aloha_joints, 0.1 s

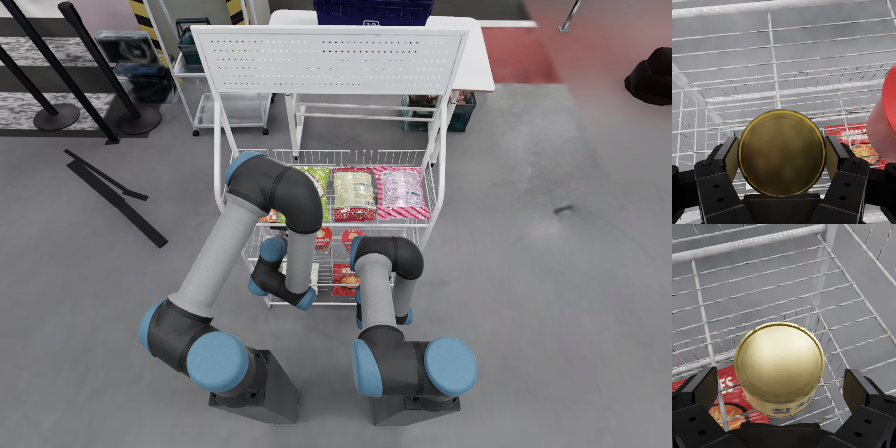R joints -180 26 76 -236 -104 14, 539 -179 -494, 67 -25 -70, -34 -94 0, 85. L joints -207 -20 127 -230 -78 -18, 529 188 -199, 57 -5 -82, -9 -100 0, 59. Camera -150 -9 1033, 53 1 -85, 2 -100 0
[-3.615, -0.347, 2.212, -4.011, -1.355, -0.314, 0.69, -3.143, 0.458, 1.318, -4.114, -1.819, 0.250, 1.00]

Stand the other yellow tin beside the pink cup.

[-3.611, -0.312, 2.177, -4.014, -1.358, -0.310, 0.22, -3.153, 0.480, 1.262, -4.082, -1.810, 0.241, 1.00]
